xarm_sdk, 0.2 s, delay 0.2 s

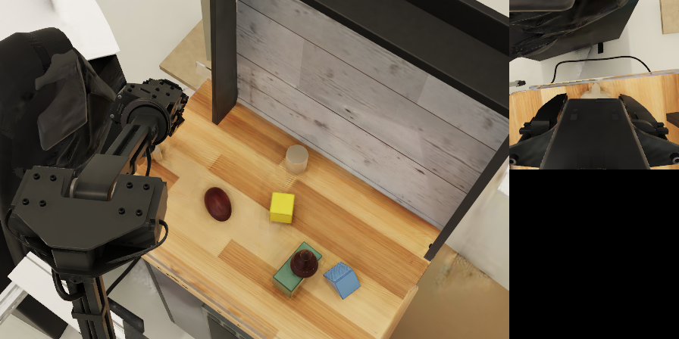R 279 199 50, 3 26 -96, 99 -12 0, 51. Camera 14 -150 853, 35 25 -90, 58 -82 0
arm.set_servo_cartesian([278.5, 199.0, 49.6, -180.0, -15.4, 82.9])
arm.set_gripper_position(768)

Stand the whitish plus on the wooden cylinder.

arm.set_servo_cartesian([280.3, 198.7, 36.9, -180.3, -15.5, 83.1])
arm.set_gripper_position(767)
